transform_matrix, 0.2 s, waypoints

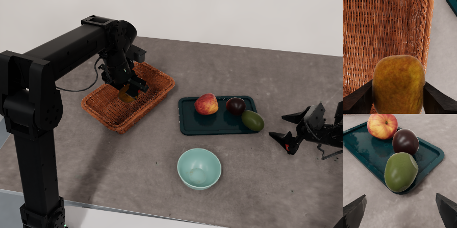R 384 -263 70, 48 72 -50, 83 -56 -1, 81. L 407 203 126, 15 -9 -98, -47 -88 1, 48. Camera -135 -2 722, 62 8 -78, 13 -99 0
right matrix: 0.291 0.826 0.482 0.384 0.412 -0.563 0.717 -0.263 0.864 -0.010 -0.504 0.070; gripper: 0.081
left matrix: 0.867 -0.475 0.154 0.407 -0.466 -0.880 -0.093 0.203 0.179 0.009 -0.984 0.126; gripper: 0.048

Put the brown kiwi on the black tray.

right matrix: 0.292 0.826 0.482 0.384 0.412 -0.564 0.716 -0.262 0.863 -0.010 -0.505 0.070
left matrix: 0.864 -0.482 0.144 0.405 -0.475 -0.876 -0.084 0.170 0.167 0.004 -0.986 0.122; gripper: 0.005
